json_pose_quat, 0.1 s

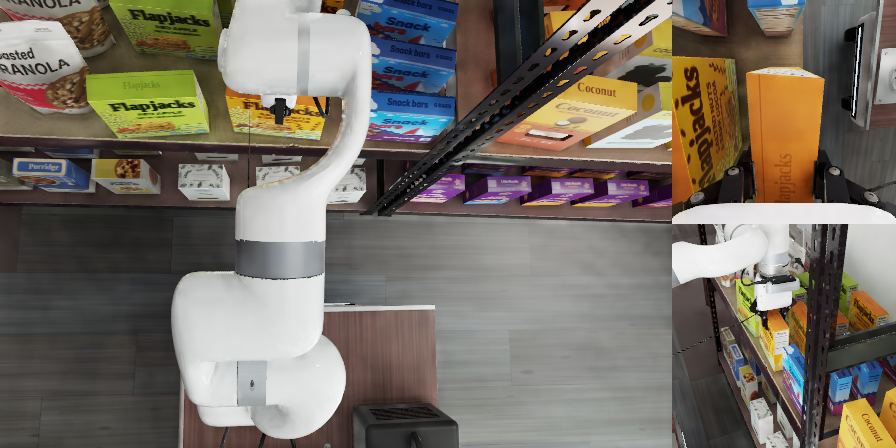R 452 -7 136, -2 0 -100, -100 7 2, 41. Camera 150 0 850, 14 -12 -98, -2 -99 12
{"arm": {"position": [0.452, -0.007, 0.136], "rotation": [0.005, 0.681, -0.732, -0.006], "gripper": 0.041}}

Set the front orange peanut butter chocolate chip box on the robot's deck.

{"arm": {"position": [0.412, -0.004, 0.148], "rotation": [0.003, 0.690, -0.723, -0.002], "gripper": 0.034}}
